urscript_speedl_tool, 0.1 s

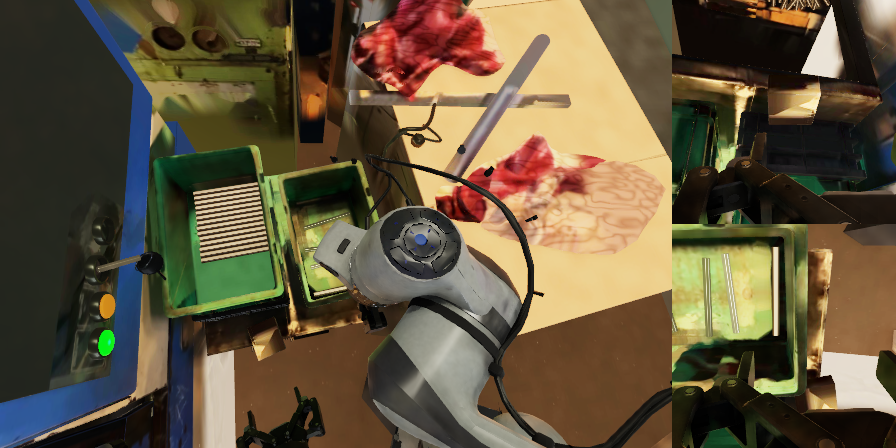R 98 617 63, -1 100 -1, 22 -1 -98, 88. L -51 727 -140, -27 78 57, -91 -1 -42, 88. Camera 857, 9 95 29, 100 -10 0

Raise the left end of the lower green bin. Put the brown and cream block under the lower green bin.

speedl(in_tool([0.006, 0.003, 0.032, 0.00, 0.00, 0.00]), a=5) # right
rq_move(1) # right
speedl(in_tool([-0.015, -0.027, 0.087, 0.04, -0.02, 0.04]), a=5) # left
rq_move(0) # left
